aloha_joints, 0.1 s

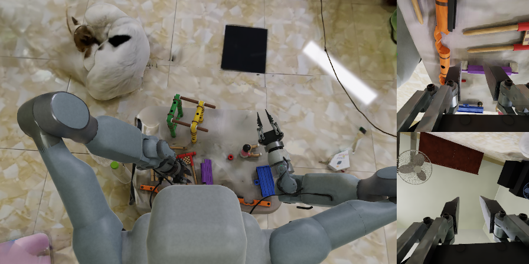R joints 33 22 -126 121 -141 -33 -65, 483 -252 185, 97 22 -4, -22 93 -30, 30. L joints -60 -71 127 -125 89 -6 -6, 266 22 62, -9 -41 -91, 99 1 -10, 29. Camera -4 -2 1285, 35 -1 -94, -1 -100 0
[-1.051, -1.235, 2.218, -2.176, 1.562, -0.104, -0.109, 0.28, 0.571, 0.386, -2.196, 2.117, -2.456, -0.578, -1.138, 0.29]

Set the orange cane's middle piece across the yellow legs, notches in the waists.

[-0.991, -1.374, 2.137, -2.277, 1.560, -0.157, 0.112, 0.29, 0.571, 0.386, -2.196, 2.117, -2.456, -0.578, -1.138, 0.30]
